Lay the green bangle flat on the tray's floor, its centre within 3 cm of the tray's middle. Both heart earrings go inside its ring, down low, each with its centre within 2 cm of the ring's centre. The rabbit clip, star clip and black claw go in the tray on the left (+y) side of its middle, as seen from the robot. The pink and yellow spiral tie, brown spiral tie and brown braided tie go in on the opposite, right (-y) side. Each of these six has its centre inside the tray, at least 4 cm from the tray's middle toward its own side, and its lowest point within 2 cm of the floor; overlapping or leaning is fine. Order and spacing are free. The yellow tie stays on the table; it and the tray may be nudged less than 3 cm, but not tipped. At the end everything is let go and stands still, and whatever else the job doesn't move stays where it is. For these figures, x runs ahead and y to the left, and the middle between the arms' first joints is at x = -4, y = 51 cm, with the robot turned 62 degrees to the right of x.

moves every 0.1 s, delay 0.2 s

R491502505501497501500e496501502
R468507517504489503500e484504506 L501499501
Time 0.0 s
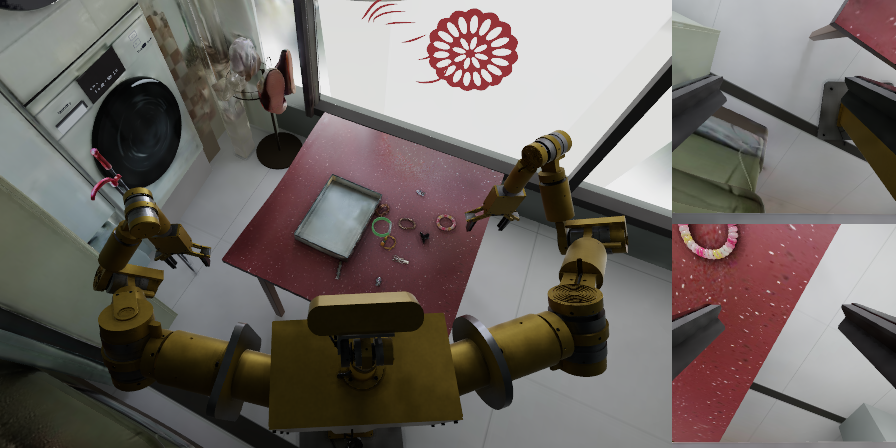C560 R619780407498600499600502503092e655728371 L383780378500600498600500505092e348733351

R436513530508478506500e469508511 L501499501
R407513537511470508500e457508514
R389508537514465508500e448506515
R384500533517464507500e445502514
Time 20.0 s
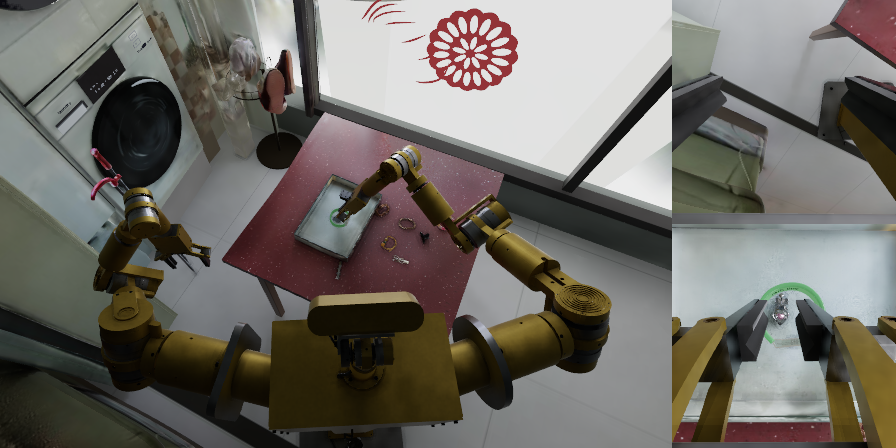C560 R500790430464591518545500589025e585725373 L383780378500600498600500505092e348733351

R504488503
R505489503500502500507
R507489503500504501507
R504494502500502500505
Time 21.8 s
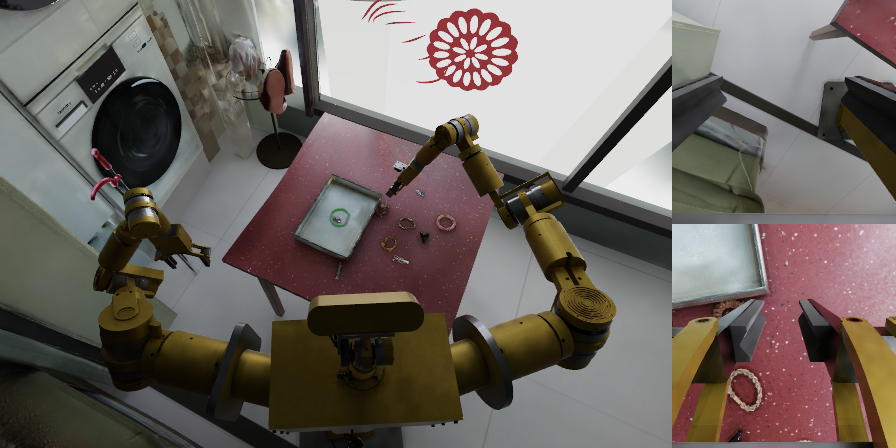C560 R554784453477595518560499580031e616713385 L383780378500600498600500505092e348733351

R528496506500504500500e514494499
R507499502
hold
hold
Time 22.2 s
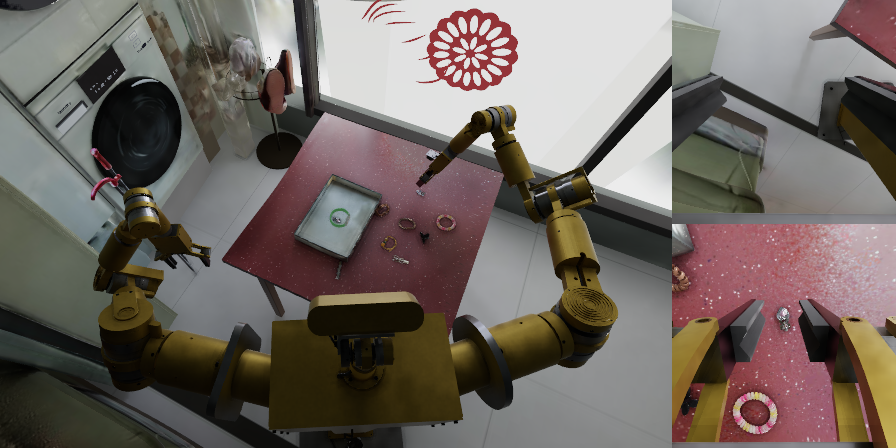C560 R576781460479596519567500574031e630708386 L383780378500600498600500505092e348733351

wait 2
R501506499
R502511499
R503514498
R503515498
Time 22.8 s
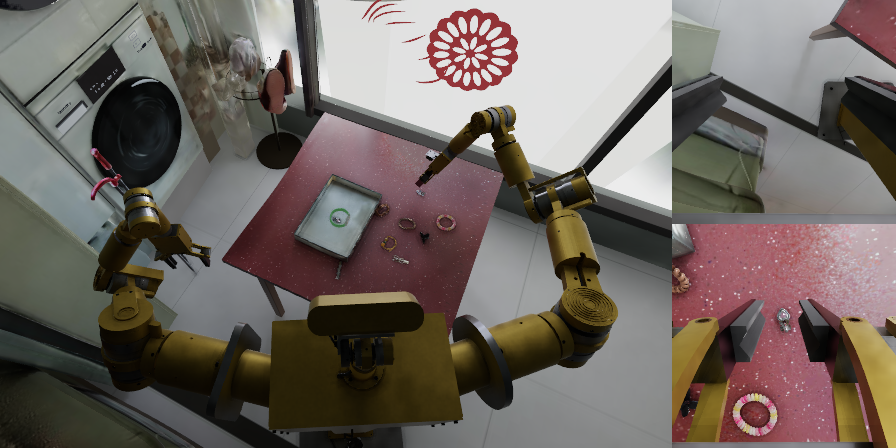C560 R576782460479596519567500574031e630708386 L383780378500600498600500505092e348733351

R503516499
R502515499
R502515499
R502515499
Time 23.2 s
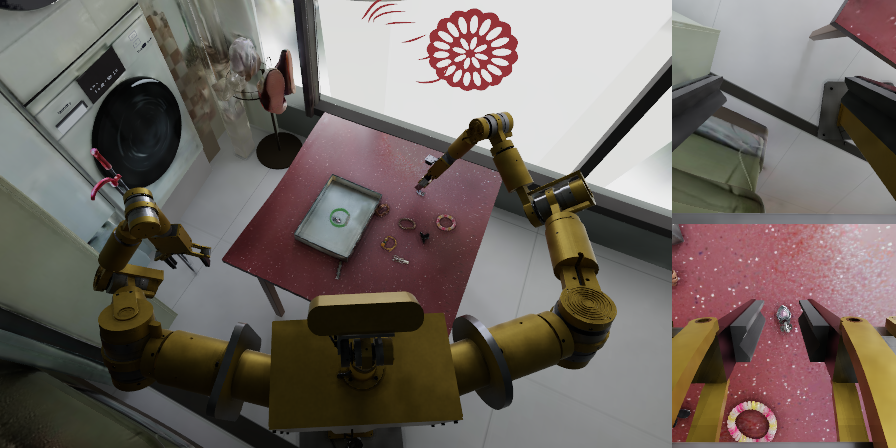C560 R576788459479596520567500574031e631712385 L383780378500600498600500505092e348733351

R501515499
R501515499
R500515499
R500515499
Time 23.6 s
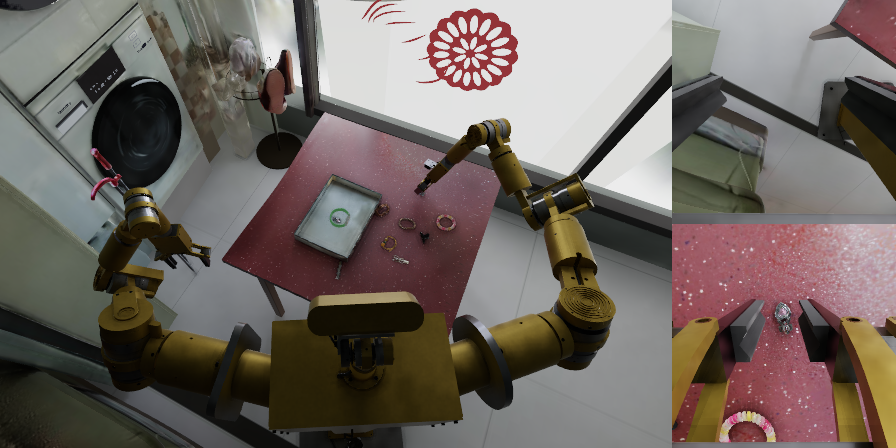C560 R577794460479596520568500574031e631714384 L383780378500600498600500505092e348733351

R500511499
R500508499
R500504500499500500494
R500501500499500500494
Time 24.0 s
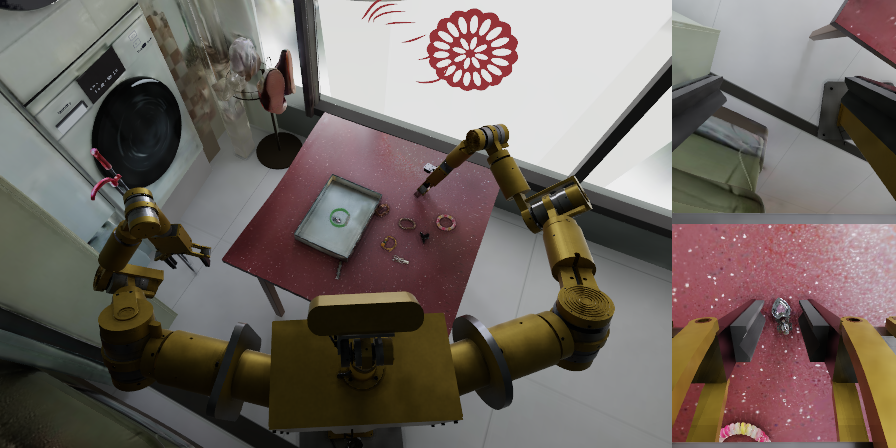C560 R577799459479596519568500573031e631716383 L383780378500600498600500505092e348733351

R499500500500500500489
R500500500500500500489
R500500500500500500489
R500500500500500500490
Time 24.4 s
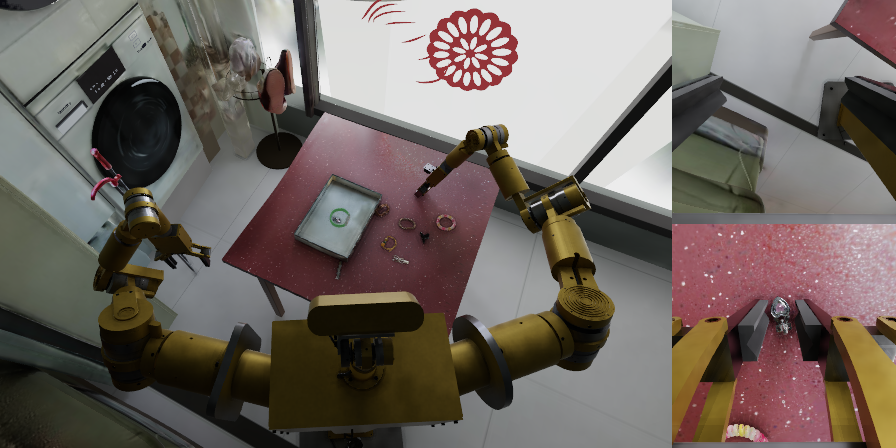C560 R577799459479596519568500574021e631716383 L383780378500600498600500505092e348733351

R502501500500500499491
R501500500500500500495
R500500500500500500495
R500494500500500500495
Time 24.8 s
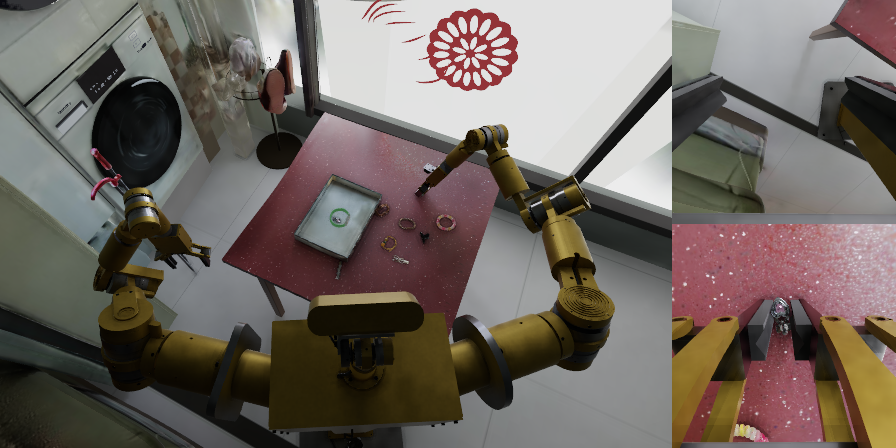C560 R577799459479596519568500574015e631716383 L383780378500600498600500505092e348733351

R500488500500500500504
R500486501
R500485501
R499485501
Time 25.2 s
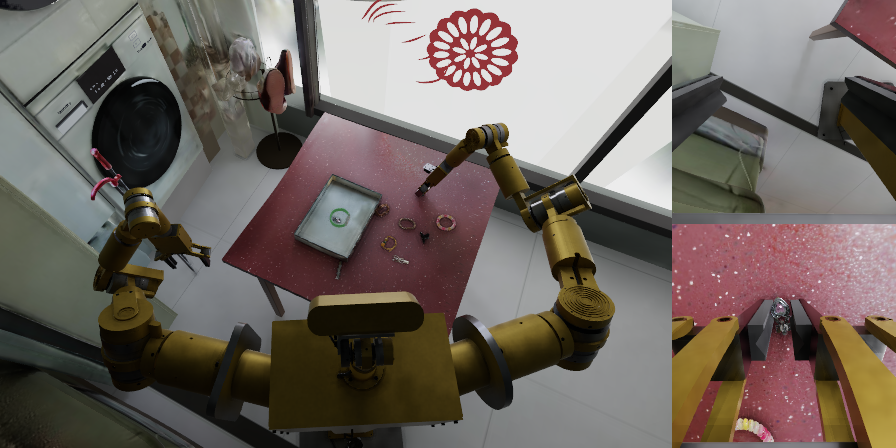C560 R577797459479596518567500574015e631716384 L383780378500600498600500505092e348733351

R499485501
R497486500
R495486500501499500500
R494487499
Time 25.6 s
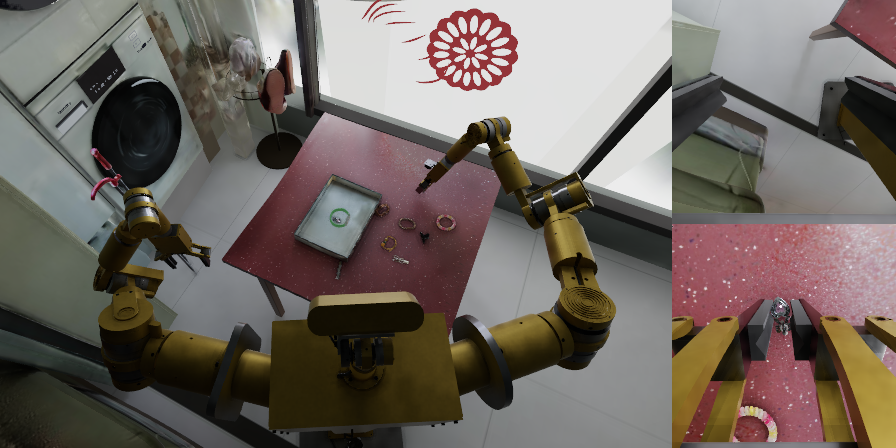C560 R576791459479596518567500574015e630713384 L383780378500600498600500505092e348733351

R493487499500499500500
R496492500
R498497500
hold
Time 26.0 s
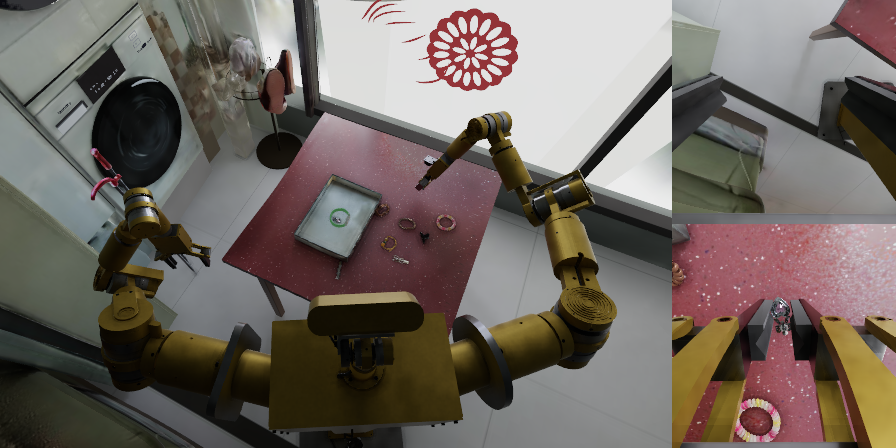C560 R575786458479596519567500575015e630711385 L383780378500600498600500505092e348733351

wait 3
R483500498e491499501
R440502491501498502500e470498504
R390501478502495503500e446497504
R361497463503494504500e429493501
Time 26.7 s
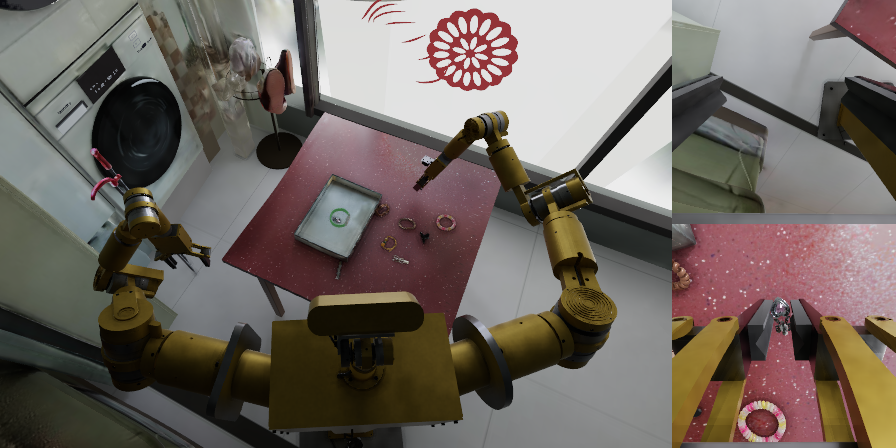C560 R569787457479596519567500574015e626710385 L383780378500600498600500505092e348733351

R356492451505493504500e426490495
R379491449505492504500e436489491
R421492461503494503500e458492492
R468496482501497501500e481496496
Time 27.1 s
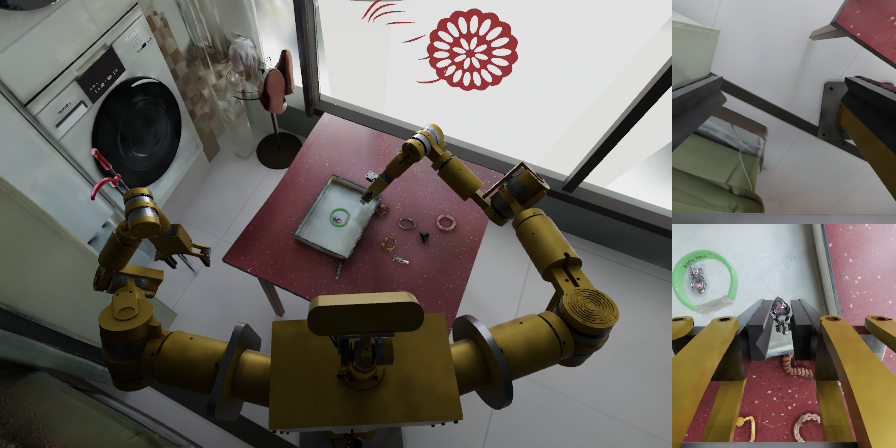C560 R518785440472594521562501578015e602708384 L383780378500600498600500505092e348733351

R492499496
hold
hold
hold
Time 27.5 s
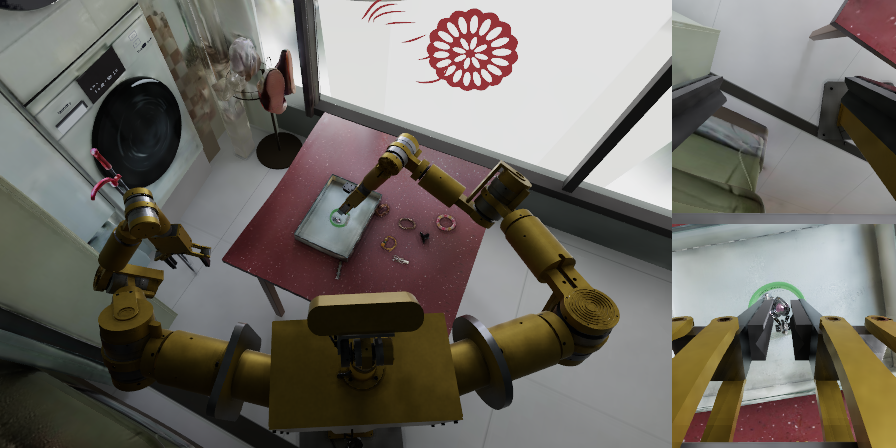C560 R504784432469593521559501580015e593706382 L383780378500600498600500505092e348733351

hold
R499504500500500500490
R498508501
R497511500
R498512499
R499512499
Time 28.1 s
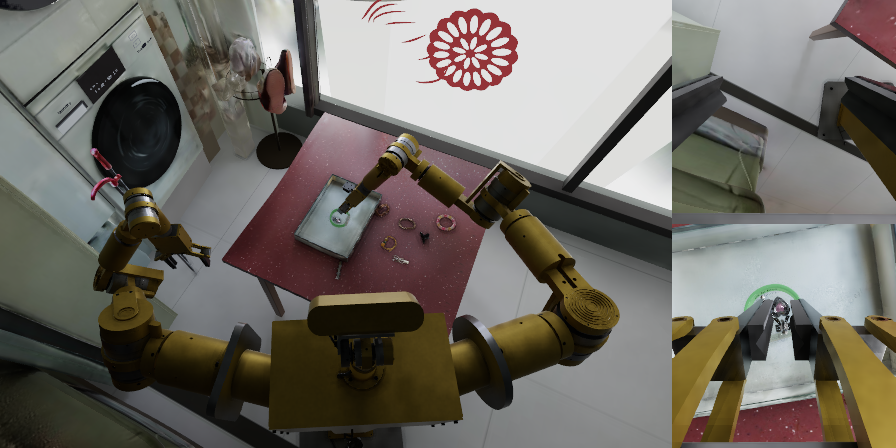C560 R504785434469593522560501580015e593707382 L383780378500600498600500505092e348733351

R500512499
R500512499
R500512499
R500508499
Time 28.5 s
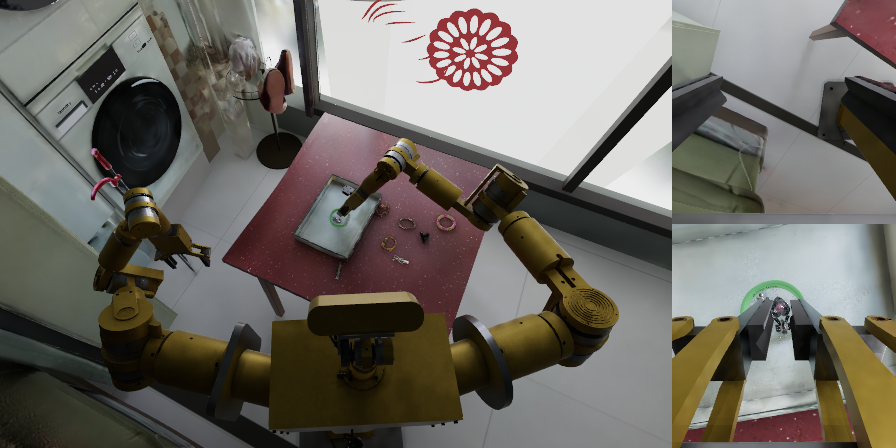C560 R503790433469592522560501580015e592709381 L383780378500600498600500505092e348733351

R500505499
R500505500
R500504500500500500514
R500501499500500500512
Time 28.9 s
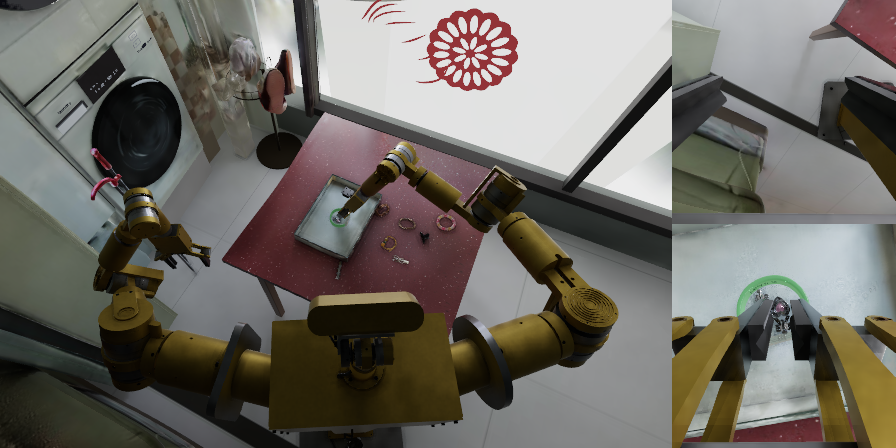C560 R503793433469593522560501580015e592710381 L383780378500600498600500505092e348733351

R500496499500500500509
R500491500
R500489500
R500488500
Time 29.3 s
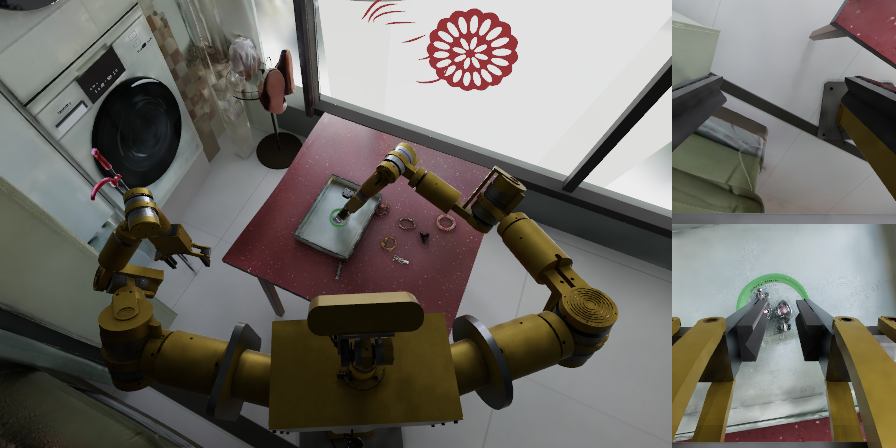C560 R503793433469593522559501581025e592710381 L383780378500600498600500505092e348733351

R500489500
R500489500
R502489498500497500500
R503489498500495500500
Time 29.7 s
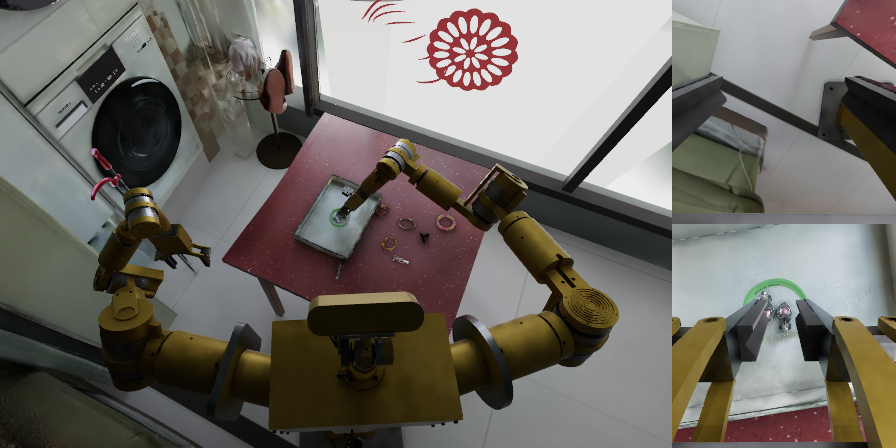C560 R503789433469593522559500581025e592708381 L383780378500600498600500505092e348733351

R503494500
R501498500
hold
hold
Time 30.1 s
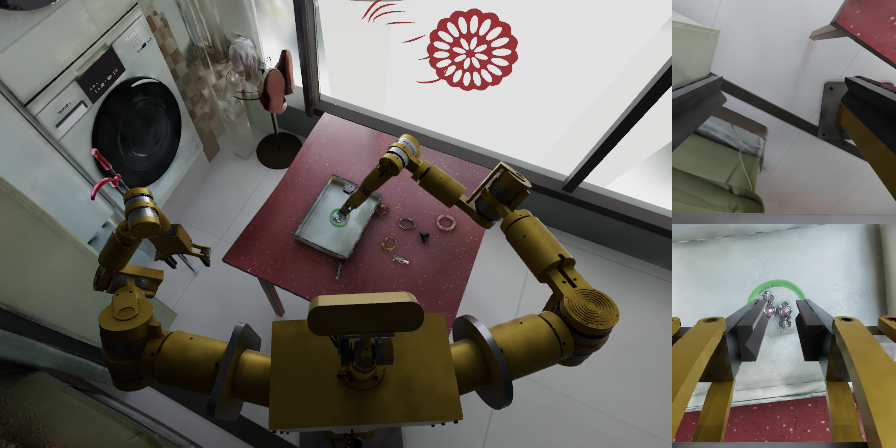C560 R504785432468593521556501583025e594707382 L383780378500600498600500505092e348733351

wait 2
R502500498e502501500
R508499493499499499500e510502502
R517498485498498499500e519503504
R527498477498497498500e530505505
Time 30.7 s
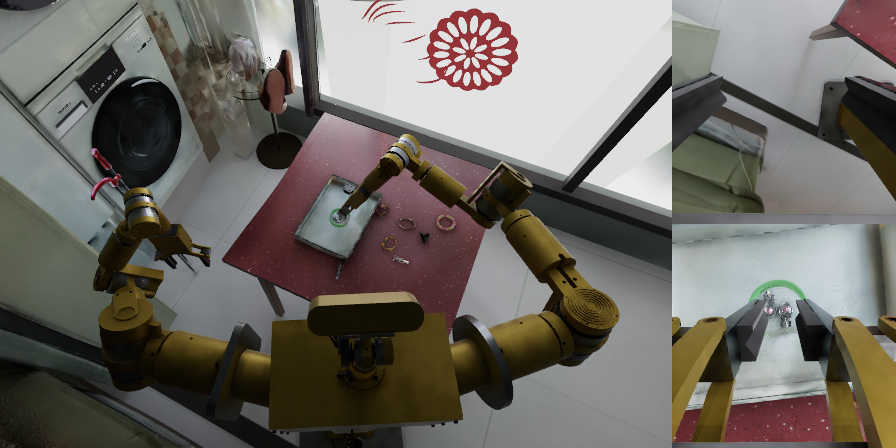C560 R505785431468593520555500584025e595707383 L383780378500600498600500505092e348733351

R538501469498496496500e537506505
R547504461497495495500e542506504
R555507455496494494500e545506502
R562510452496494492500e545505499
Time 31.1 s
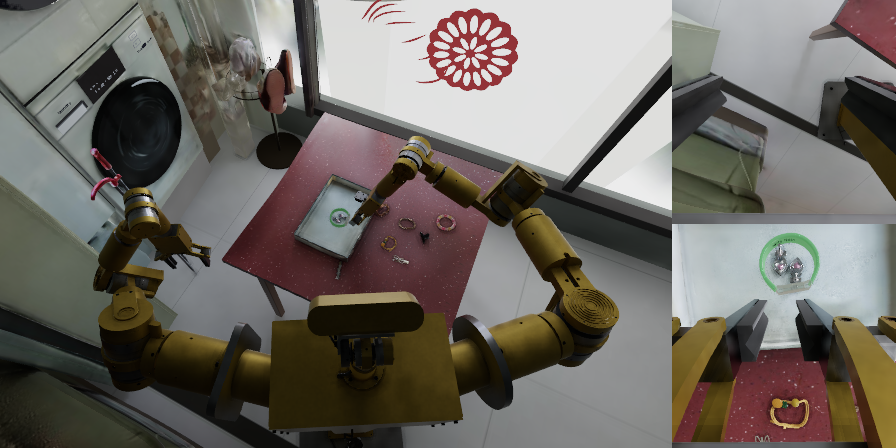C560 R516784420471594515550501586025e607709385 L383780378500600498600500505092e348733351

R565511450496494491500e543504497
R564511452496494491500e539503496
R558510458497495491500e533502495
R546507468498496493500e525501496
